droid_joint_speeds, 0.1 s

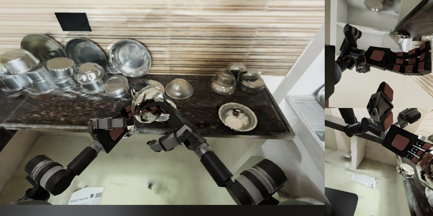R joints 111 -93 -125 -113 -8 46 66, 395 43 193, 15 93 34, 65 16 -74, 117, tips -35 84 169, 67 206 223, 74 228 193, 67 253 166. L joints 73 74 113 107 -21 -29 77, 454 94 222, 39 -45 80, -39 70 59, 118, tips -32 -93 163, 62 -216 209, 59 -243 184, 54 -260 151. Torso joints 76. Base. Camera 110 1 685, 66 1 -75, 0 -100 -1

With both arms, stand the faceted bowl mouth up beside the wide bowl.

[-0.47, 0.02, 0.29, 0.11, 0.09, -0.64, 0.27, 0.00, 0.000, 0.000, 0.000, 0.000, 0.000, 0.000, 0.000, 0.000, 0.000, 0.000, 0.000, 0.000, -0.10, 0.01, 0.09, -0.09, -0.04, 0.10, 0.28, 0.04, 0.000, 0.000, 0.000, 0.000, 0.000, 0.000, 0.000, 0.000, 0.000, 0.000, 0.000, 0.000, 0.000, 0.000, 0.000, 0.00]
